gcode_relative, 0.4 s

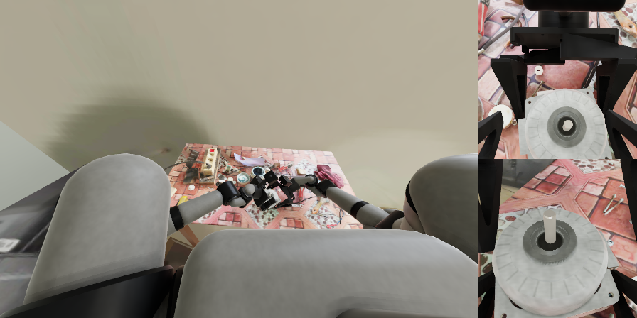R 397 -92 26, -34 84 -42, 93 37 0, 89. L 398 -75 73, 32 -72 -62, -92 -40 -1, 89. Base. Camera 64 60 633, 70 0 -72, 0 -100 0

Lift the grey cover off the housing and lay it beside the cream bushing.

T1 G91 G1 X2.0 Y-7.8 Z-0.1 A0.2 B-0.2 C-0.6 S89.4
T2 G91 G1 X1.0 Y-6.2 Z9.8 A0.1 B-0.1 C-0.3 S88.8
